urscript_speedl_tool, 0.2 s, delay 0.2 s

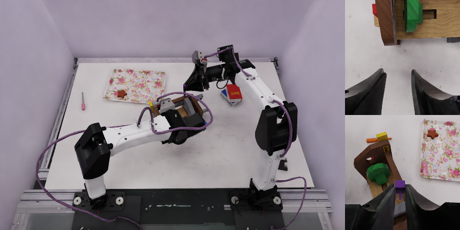R 59 715 581, -96 29 -2, -2 2 100, 11. L -12 819 425, -24 74 63, 93 -3 38, 38. Camera 952, 0 85 53, 100 0 0

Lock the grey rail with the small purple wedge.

speedl(in_tool([0.000, 0.000, 0.000, 0.00, 0.00, 0.00]), a=5) # right
rq_move(255) # right
speedl(in_tool([-0.001, -0.010, 0.028, 0.05, 0.02, -0.02]), a=5) # left
rq_move(142) # left
